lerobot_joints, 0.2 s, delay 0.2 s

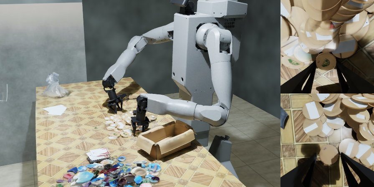R joints -54 -59 89 90 2 14 64, 455 -276 21, -25 31 -92, 78 63 0, 65. L joints 9 28 -40 -105 -60 38 85, 429 74 15, 8 -9 -99, -99 8 -9, 52. Camera 1023 1691 894, -33 -88 -34, -94 35 0
{"right_j1.pos": -53.6, "right_j2.pos": -59.5, "right_j3.pos": 88.7, "right_j4.pos": 90.2, "right_j5.pos": 1.6, "right_j6.pos": 13.9, "right_j7.pos": 63.5, "right_grip.pos": 72, "left_j1.pos": 8.7, "left_j2.pos": 27.8, "left_j3.pos": -39.9, "left_j4.pos": -105.1, "left_j5.pos": -60.2, "left_j6.pos": 37.9, "left_j7.pos": 85.1, "left_grip.pos": 58}

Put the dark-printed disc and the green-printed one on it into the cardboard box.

{"right_j1.pos": -53.9, "right_j2.pos": -59.9, "right_j3.pos": 88.3, "right_j4.pos": 91.1, "right_j5.pos": 1.3, "right_j6.pos": 13.5, "right_j7.pos": 64.3, "right_grip.pos": 73, "left_j1.pos": 12.0, "left_j2.pos": 30.6, "left_j3.pos": -39.8, "left_j4.pos": -109.8, "left_j5.pos": -59.8, "left_j6.pos": 35.5, "left_j7.pos": 91.5, "left_grip.pos": 47}
